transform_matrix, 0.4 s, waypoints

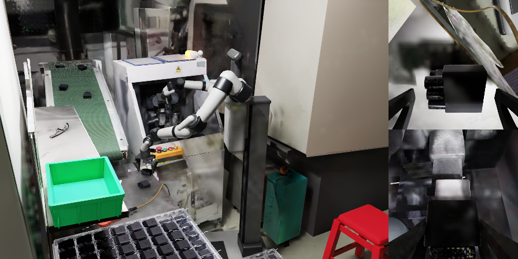R 398 -552 252, 23 -58 -78, 94 33 4, 49. L 494 28 26, 0 0 -100, -93 37 0, 87. Camera 374 1802 918, -8 -94 -34, -100 9 0
right matrix: -0.237 0.943 0.232 0.398 0.746 0.330 -0.579 -0.552 -0.623 0.035 -0.782 0.252; gripper: 0.049
left matrix: -0.367 -0.930 0.004 0.494 -0.930 0.367 0.004 0.028 -0.005 -0.002 -1.000 0.026; gripper: 0.087

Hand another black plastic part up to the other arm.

right matrix: -0.237 0.942 0.235 0.398 0.740 0.333 -0.585 -0.554 -0.630 0.035 -0.776 0.252; gripper: 0.039
left matrix: -0.366 -0.930 -0.005 0.493 -0.930 0.366 -0.004 0.025 0.006 0.003 -1.000 0.018; gripper: 0.088
